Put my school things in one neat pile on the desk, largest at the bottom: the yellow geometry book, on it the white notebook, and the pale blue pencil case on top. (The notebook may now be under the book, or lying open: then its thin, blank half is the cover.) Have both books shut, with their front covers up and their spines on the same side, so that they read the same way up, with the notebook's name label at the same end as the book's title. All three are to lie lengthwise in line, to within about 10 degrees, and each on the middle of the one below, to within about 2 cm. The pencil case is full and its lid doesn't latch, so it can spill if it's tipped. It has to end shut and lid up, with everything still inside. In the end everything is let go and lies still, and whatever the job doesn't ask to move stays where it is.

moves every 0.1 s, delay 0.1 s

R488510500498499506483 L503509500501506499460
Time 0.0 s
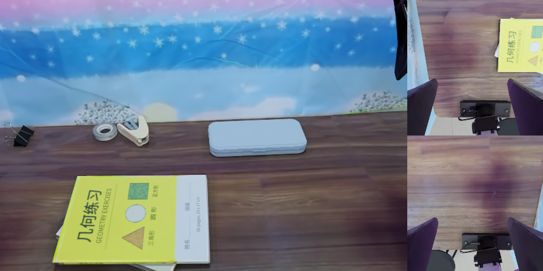C542 R577559346499589545600499503087 L425559347499588547600501502087

R477520501496497511483 L506518501502512498460
R472522500495497514490 L509518500503516497470
R467521498496497517500 L511514498506519497492
R463521498496496519500 L512512498508522496500
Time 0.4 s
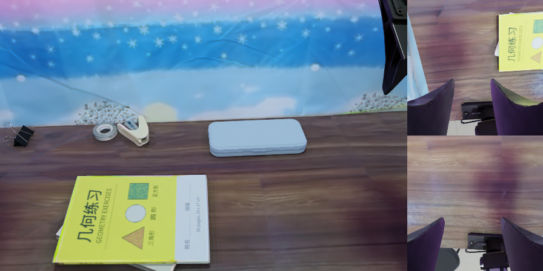C542 R572567347492591540600507505071 L426568348504589544600498494043

R465518495496497518500 L512511498508521496500
R464516494496496519500 L512512499508522496500
R462516495496497520500 L513514501508523496500
R464514494496497519500 L513512500508522496500
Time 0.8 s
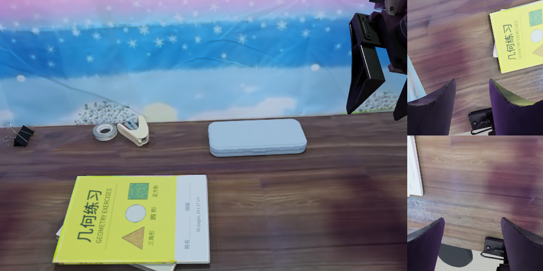C542 R562577348476591533597523507071 L428575348516588545597495476041

R463515494495496520500 L514513501508522496500
R462516495495496521500 L514513501509523496500
R465515494495496519500 L513511501509522496500
R463516493494496519500 L513511502510522496500
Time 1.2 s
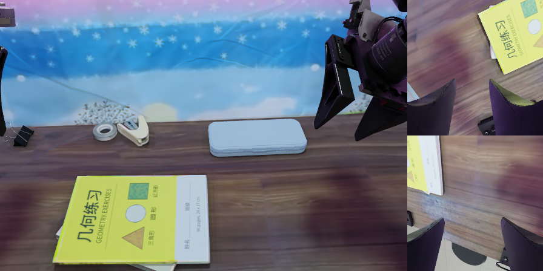C542 R552586348459587528591540508071 L431583348528586543590492458041

R462518494493496520500 L513512503510523495500
R465518494492496518500 L513511502509521495500
R464521493490496518500 L513513503510522495500
R462523495491496519500 L513516504509523495500
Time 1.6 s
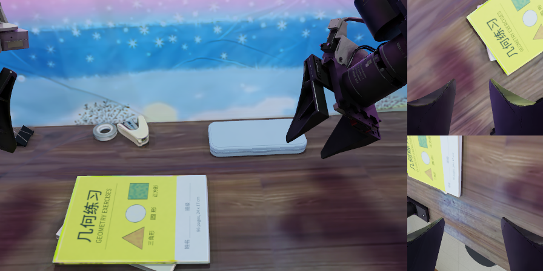C542 R542593348444579523582556510071 L434590347539583540581490442041

R465521493491496518500 L512516504508521495500
R466521491489495518500 L512518505508522495500
R464521493489495519500 L512519505508522494500
R467519493490495518500 L512518505508521494500
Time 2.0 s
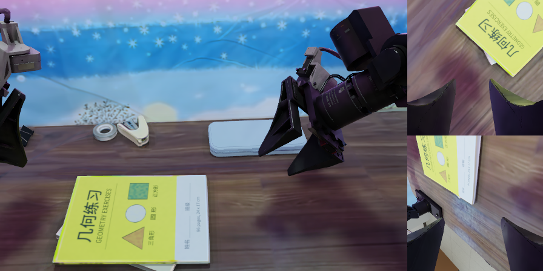C542 R532602348430569517571570509071 L436597347549580534568490427041

R467521490488495517500 L512518506509521494500
R466520490488495518500 L512518506509522494500
R468519490488495517500 L511517506509520494500
R469521488487495517500 L512518505509521494500
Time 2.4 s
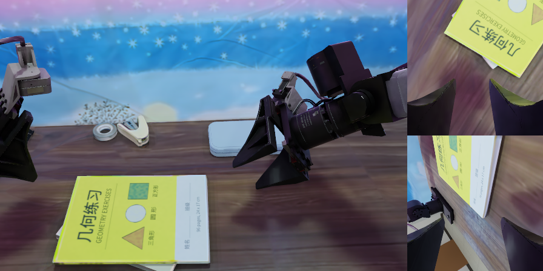C542 R521611349418556510557582508071 L439605347558577526552489415041

R468521490487495517500 L513519505509521493500
R470520490486494515500 L512518506509520493500
R482513488487496509500 L513519505509521493500
R492503489490497505500 L513518505509521493500
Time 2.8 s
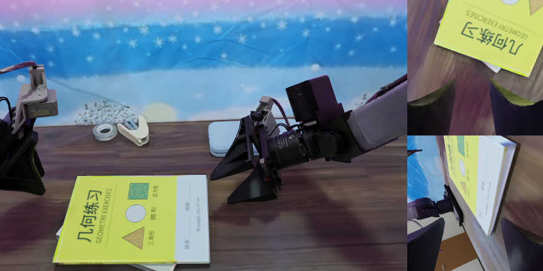C542 R512619348410543503543590504071 L440613347565574517535490407041

R496495493495498504500 L513517505509520493500
R497495496498498503500 L512509505508515494500
R497497496498498502500 L512506504507513494500
R498498496 L512504504506511494500
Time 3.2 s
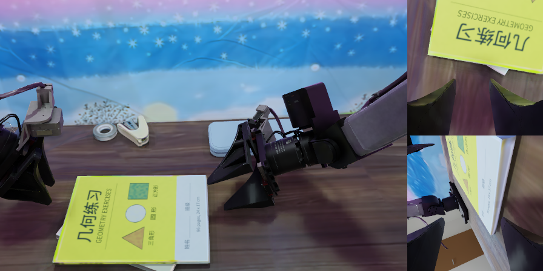C542 R511619347409540501540591499071 L441619348569572509520493402041

R498498497 L511506504506511494500
R498499498 L511504505506510495500
L511503505506509495500
L511503505505509495500
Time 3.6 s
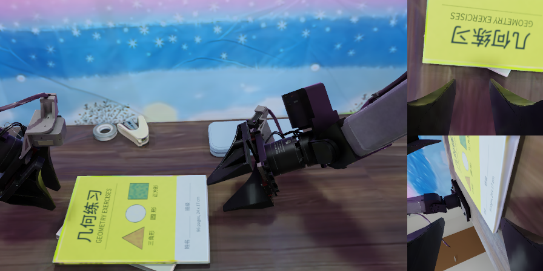C542 R510619346408539499539592498071 L443623348571571504511495401041

L510503505504508495500
L509501506504507495500
L508497507505505495500
L507494509505503496500
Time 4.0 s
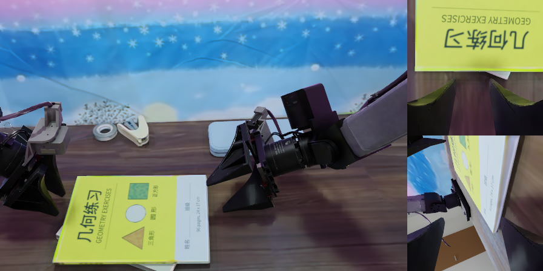C542 R510619346408539498539592498071 L444626347572569499504494400041

L506493509505502496500
L506493509504502496500
L506493509504502496500
L505494509504501497500
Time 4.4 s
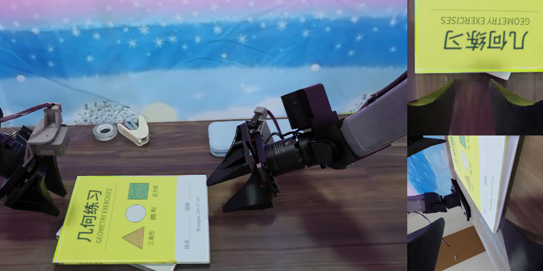C542 R510619346408539498539592498071 L444625347573569499503495400041

L504495506503501498500
L502497503
L500498503
hold
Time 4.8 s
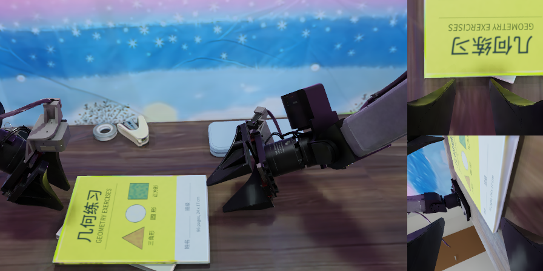C542 R510619346408539498539592498071 L445624349574567500501499400041

hold
hold
hold
R497505501 L499507499
R494512500 L499513500
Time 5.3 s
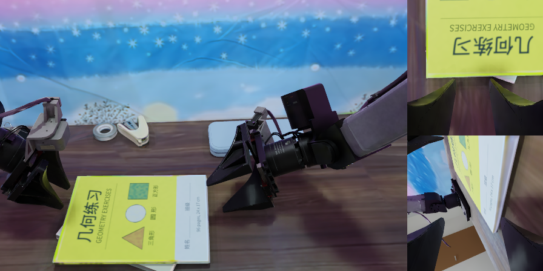C542 R510619346408539498539592498071 L445624349574567500501499400041

R493516498 L499517500
R494516497 L499517497
R496514498 L500516494
R499511498498502498500 L500513492
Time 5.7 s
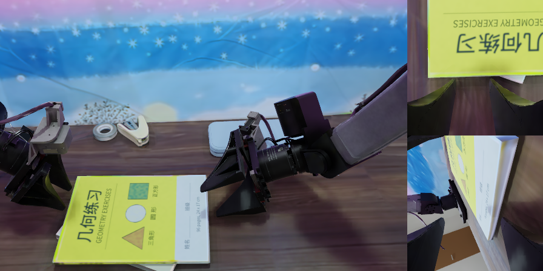C542 R507623346407538498538593501071 L445627351574567501501500400041

R500511498498502498500 L500513491
R499511498 L500513492
R499513497498502498500 L500514492
R499514496497502498500 L500514492
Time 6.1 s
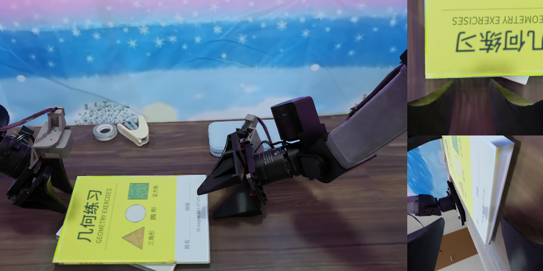C542 R506625346407538498538593501071 L445630351574567501501500400041

R500512497497502498500 L500513491
R502512496497502497500 L500511491
R503512496497502497500 L500509491
R503512496497502497500 L500507492
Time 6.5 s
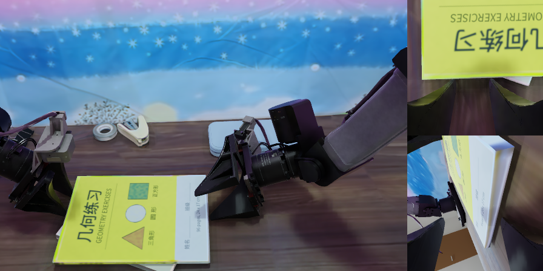C542 R505625346407537498537593501070 L445632351574567501501500400041

R503512496497502497500 L500507492
R503512496497502497500 L500507492
R503512496498501497500 L500506492
R503511495498501497500 L498506492
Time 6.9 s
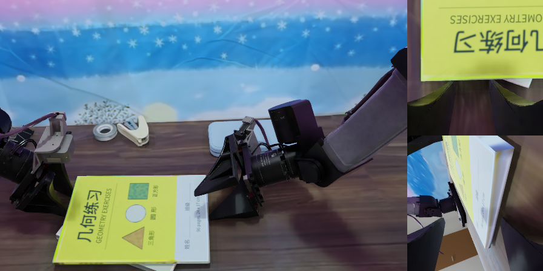C542 R505625346407536498536593501070 L446632351575566501502500400041

R503511495498501497500 L497506493
R503510495498501497500 L497506493498500503500
R503510496498501497500 L497506494498501503500
R503510496498501497500 L497506493498501503500
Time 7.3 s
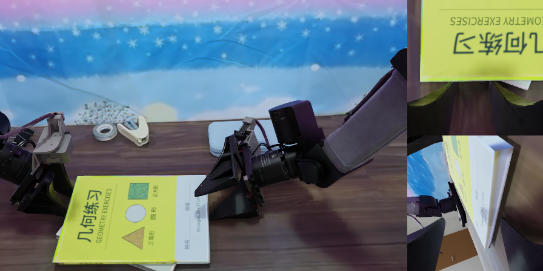C542 R505625346407536499536593501069 L446632350577564502503500400041

R503510496498500497500 L497506494498501504500
R503510496498501497500 L497506494498501504500
R503510496498501497500 L497506494498501504500
R503510496498500497500 L497506494498501504500
R503510496498501497500 L497506494498501504500
R503510496498501497500 L497506494498501504500
R500505496498501497500 L498502493498501504500
R496500496498501497500 L499497493498501504500
R492500496498501497500 L498498494498501504500
R488499498 L498498496498501504500
R486497500 L500498496498501504500
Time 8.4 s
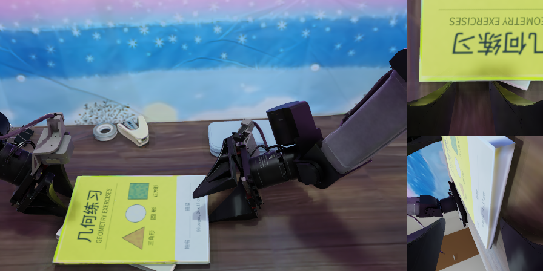C542 R504625344407537497537593499068 L446632350577564502503500400041

R485495503 L501498496498501504500
R485491506 L501498496498501504500
R485487507 L501498496499501503500
R486486507503501500500 L501498496499501503500
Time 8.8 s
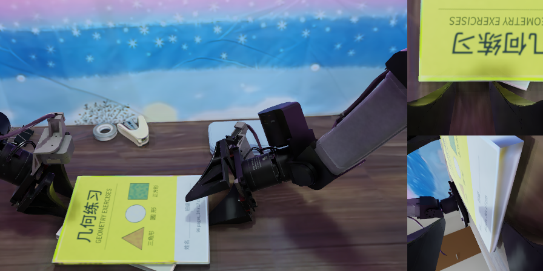C542 R501625343408539496539592496069 L446632350576565502503500400041

R485485508504501501500 L502498496499501503500
R485483509504501501500 L503498497
R484482509504501501500 L503498499
R486482510505501502500 L503498499
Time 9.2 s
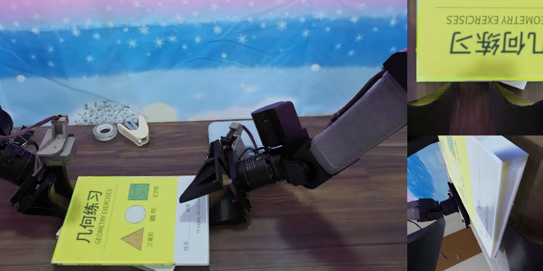C542 R499625342409541496541591495069 L446632349574567501501499400041

R485481510505501503500 L503497500
R484481510505501503500 L503497500
R482481510505501503500 L503497500
R482481510505501503500 L503497500
